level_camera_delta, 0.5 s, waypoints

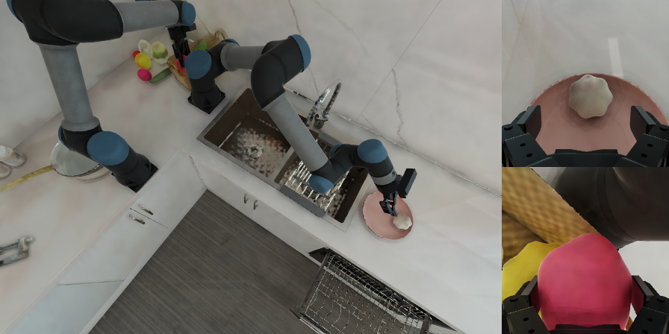R -314 806 917, 13 85 -50, -11 -49 -86, 70. L 545 834 226, 59 68 -44, -59 -1 -81, 76. Camera 947, 0 91 41, 100 0 0

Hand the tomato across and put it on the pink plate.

R493401513519487486460 L403419571514526530501
